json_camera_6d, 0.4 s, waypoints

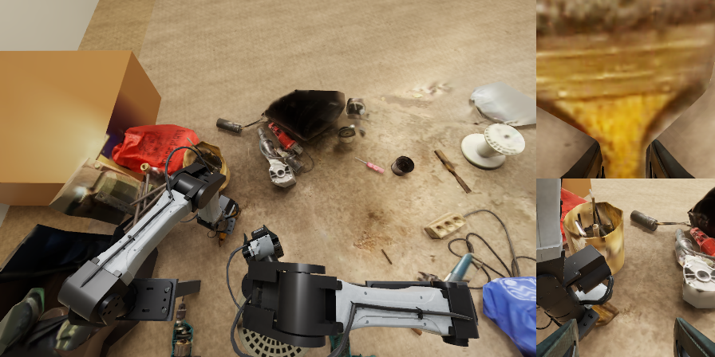R -38 165 705, -37 -64 68, 91 -39 13, 60. L -184 205 1027, 4 26 96, 97 21 -10, 30. Camera 1045, -1 -37 -93
{"right": {"position": [-0.038, 0.165, 0.705], "rotation": [-0.185, -0.664, -0.724, 0.911, -0.393, 0.128], "gripper": 0.060}, "left": {"position": [-0.184, 0.205, 1.027], "rotation": [0.233, -0.941, 0.245, 0.971, 0.215, -0.101], "gripper": 0.030}}

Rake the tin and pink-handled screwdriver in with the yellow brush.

{"right": {"position": [-0.038, 0.165, 0.704], "rotation": [-0.192, -0.665, -0.721, 0.910, -0.396, 0.123], "gripper": 0.060}, "left": {"position": [-0.183, 0.193, 0.980], "rotation": [0.235, -0.936, 0.261, 0.972, 0.217, -0.095], "gripper": 0.000}}
